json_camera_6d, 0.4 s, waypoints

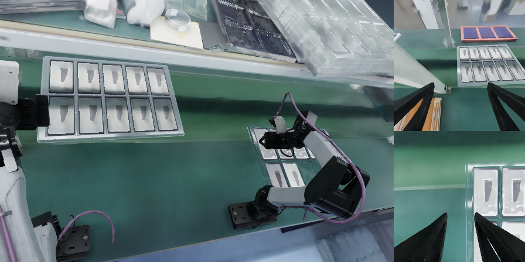R 291 44 987, -38 9 92, 93 2 38, 46. L -398 -69 519, -36 -44 82, 92 0 40, 90. Camera 825, 33 -51 -79
{"right": {"position": [0.291, 0.044, 0.987], "rotation": [-0.018, -0.996, 0.093, 0.925, 0.019, 0.379], "gripper": 0.046}, "left": {"position": [-0.398, -0.069, 0.519], "rotation": [0.173, -0.900, -0.400, 0.917, -0.002, 0.400], "gripper": 0.090}}

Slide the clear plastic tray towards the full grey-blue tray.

{"right": {"position": [0.291, 0.091, 1.063], "rotation": [-0.082, -0.965, 0.249, 0.932, 0.014, 0.362], "gripper": 0.044}, "left": {"position": [-0.398, -0.069, 0.519], "rotation": [0.173, -0.900, -0.400, 0.917, -0.002, 0.400], "gripper": 0.090}}
